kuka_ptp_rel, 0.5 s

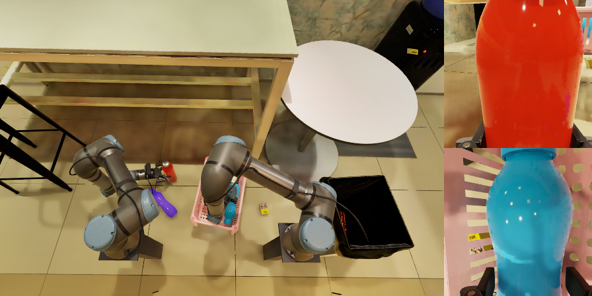R joints -22 -165 -108 -25 84 -99, 283 -112 226, -9 -45 -89, 18 87 -46, 72. L joints -52 -194 -73 -63 28 153, 522 321 146, 22 -95 -20, -97 -23 0, 72. Camera -124 -24 1691, 48 -2 -88, 1 -100 2

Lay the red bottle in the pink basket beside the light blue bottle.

R: PTP_REL {A1 -3.18, A2 10.38, A3 -6.41, A4 -2.90, A5 1.63, A6 11.90}
R: GRIP(71.5)
L: PTP_REL {A1 -11.89, A2 17.79, A3 -9.80, A4 -0.16, A5 20.24, A6 1.53}
L: GRIP(32.2)
